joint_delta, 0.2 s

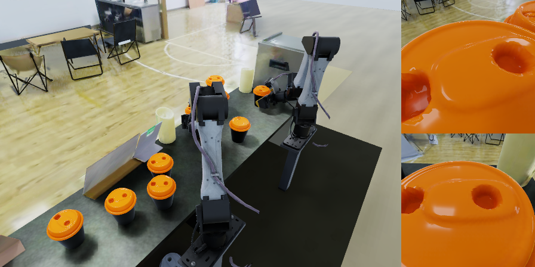R joints -53 94 14 40 -48 -34, 268 -461 39, 90 3 -43, 4 -100 2, 93. L joints -45 126 65 35 -3 -2, 404 -80 45, 67 -60 -45, -67 -75 0, 72. Camera -196 606 663, 51 -61 -61, -77 -64 0

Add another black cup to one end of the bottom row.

R508505502489511503501 L499511499502503503499
